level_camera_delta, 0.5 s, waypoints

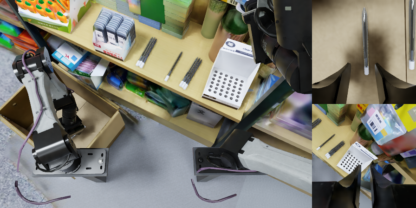R 196 342 295, -1 43 90, 92 -36 18, 15. L -372 1096 329, -25 90 -36, -68 10 72, 42. Camera 1154, 1 92 39, 100 -1 0

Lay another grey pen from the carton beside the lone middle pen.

R501501499500500500499 L501501501500496499500
